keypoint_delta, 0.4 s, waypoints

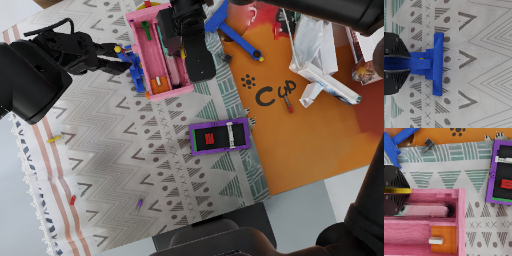R -22 634 193, -2 100 -1, -96 -2 -26, 7. L -179 695 182, 48 87 13, -27 1 96, 20. Camera 808, 1 100 -1, 100 -1 0

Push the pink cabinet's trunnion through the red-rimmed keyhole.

R494499499492499500506499504 L500500500505500481494500520
